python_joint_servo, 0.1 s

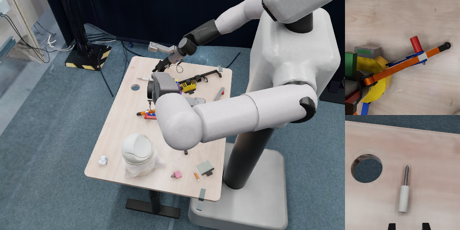R joints 27 50 -61 -67 68 12 -7, 519 -347 54, 66 9 -75, 13 -99 -1, 28. L joints -98 31 127 -100 9 -14 -41, 375 51 211, 6 -25 -97, -10 96 -25, 22. Camera 214 696 1121, 11 -59 -80, -98 -19 0
right.servo_j([0.470, 0.879, -1.068, -1.165, 1.193, 0.214, -0.116])
right.gripper.move(0.028)
left.servo_j([-1.714, 0.539, 2.215, -1.744, 0.158, -0.249, -0.718])
left.gripper.move(0.022)

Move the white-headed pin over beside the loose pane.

right.servo_j([0.513, 0.838, -1.066, -1.130, 1.212, 0.300, -0.140])
right.gripper.move(0.029)
left.gripper.move(0.011)
